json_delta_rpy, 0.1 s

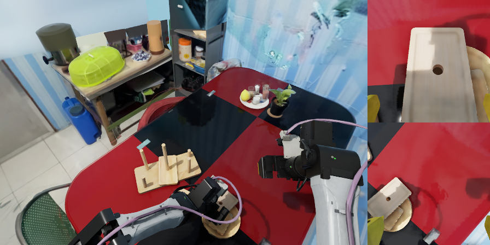R 273 -275 299, 46 2 -89, -1 -100 -2, 94. L 252 -80 87, 39 -46 -80, -71 -70 6, 94. Camera -49 4 852, 69 4 -72, 2 -100 -3

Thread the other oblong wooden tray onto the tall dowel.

{"left": {"position": {"x": 0.2, "y": 0.3, "z": -0.4}, "grip": 1.00}}
